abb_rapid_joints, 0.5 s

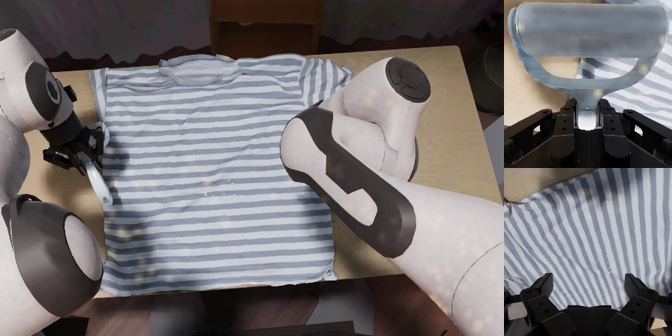R joints 8 -13 4 -147 30 141 54, 450 -75 228, 11 32 -94, -94 34 1, 85. L joints 26 26 -9 -108 2 110 -48, 499 370 118, -37 -15 -92, 35 -94 2, 21. Camera 152 43 1004, 33 -3 -94, -10 -100 0
T_ROB_R: MoveAbsJ [7.5,-13.2,3.5,-147.1,29.5,140.6,54.1], vmax, fine, tool0;
T_ROB_R: g_MoveTo 84.8;
T_ROB_L: MoveAbsJ [26.5,26.3,-8.5,-107.9,2.2,110.2,-48.2], vmax, fine, tool0;
T_ROB_L: g_MoveTo 21.2;

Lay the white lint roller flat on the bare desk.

T_ROB_R: MoveAbsJ [7.4,-14.0,3.5,-147.7,29.3,140.6,54.1], vmax, fine, tool0;
T_ROB_L: MoveAbsJ [29.3,39.3,-4.0,-95.4,14.1,110.6,-28.0], vmax, fine, tool0;
T_ROB_L: g_MoveTo 0.1;
